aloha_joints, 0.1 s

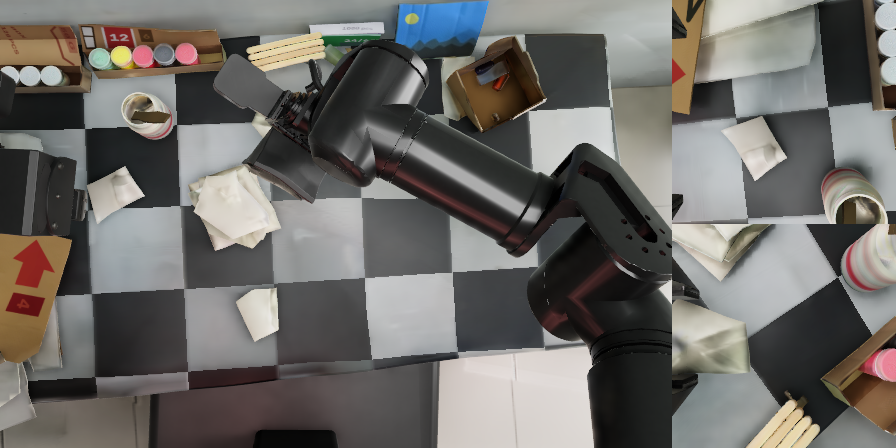R joints -49 -18 73 -77 -58 66 -6, 453 -19 60, 18 23 -96, 79 -61 1, 56. L joints -43 56 -58 -88 128 72 61, 375 301 135, 0 0 -100, -18 -98 0, 105. Camera 301 -29 872, 1 -7 -100, -10 -99 7
[-0.746, 0.976, -1.020, -1.530, 2.231, 1.249, 1.056, 1.00, -0.848, -0.315, 1.268, -1.337, -1.009, 1.144, -0.098, 0.53]

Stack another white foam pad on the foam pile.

[-0.746, 0.976, -1.020, -1.530, 2.231, 1.249, 1.056, 1.00, -0.737, -0.288, 1.134, -1.415, -1.140, 1.220, -0.367, 0.43]
